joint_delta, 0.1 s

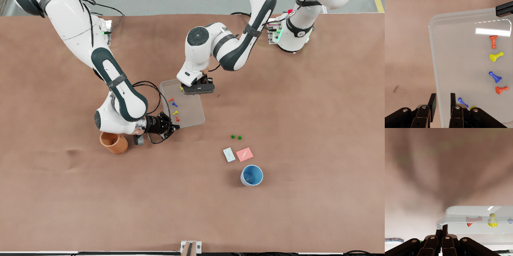R joints 29 41 3 -106 77 135 46, 488 -58 31, -16 73 -67, -98 -21 0, 4. L joints -60 24 3 -118 -1 143 -61, 336 33 82, 2 -2 -100, 9 -100 2, 24. Camera 866 32 1037, -35 -2 -94, 0 100 -2

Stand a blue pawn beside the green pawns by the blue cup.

R500500500500500500500496 L435533535527450509210501
